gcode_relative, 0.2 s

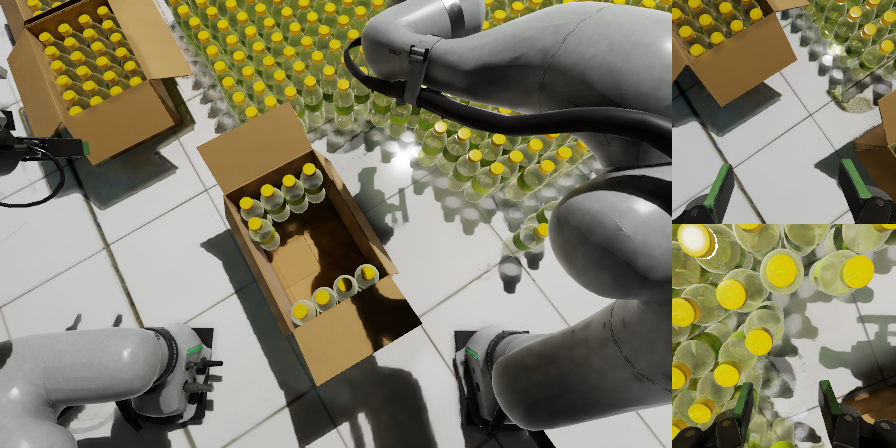R 585 -155 229, 2 -2 -100, -99 -13 -2, 60. L 349 446 403, 48 1 -88, 1 -100 0, 91. Camera 59 -45 929, 28 4 -96, 1 -100 -4

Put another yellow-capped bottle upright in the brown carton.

T1 G91 G1 X5.8 Y-6.5 Z-2.1 A0.1 B0.0 C-0.2 S60.1
